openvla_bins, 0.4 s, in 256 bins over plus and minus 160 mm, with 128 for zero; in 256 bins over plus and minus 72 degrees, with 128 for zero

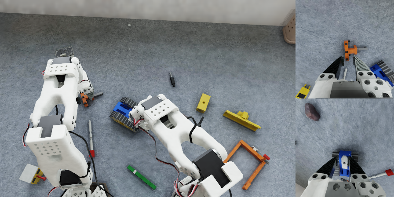R -19 55 539, -15 23 96, -54 80 -27, 14. L -152 -3 562, -2 41 91, 92 -35 18, 19. Camera 553, 3 -41 -91

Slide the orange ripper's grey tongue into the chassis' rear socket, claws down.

126 122 129 129 127 129 0 128 131 137 128 128 128 40
